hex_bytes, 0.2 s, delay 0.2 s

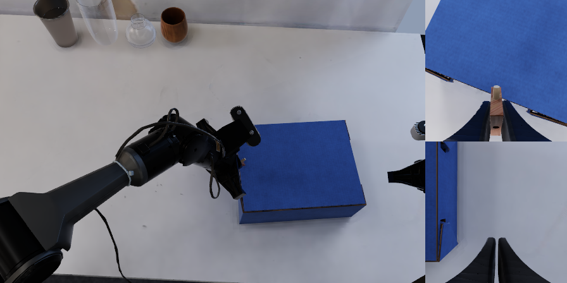R 400 689 268, -3 94 33, 100 0 7, 2. L 55 709 297, 42 89 19, 42 0 -91, 8. Camera 857, 2 90 44, 100 -2 0

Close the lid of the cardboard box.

800800800800800800FA09308638A7800824812FC1
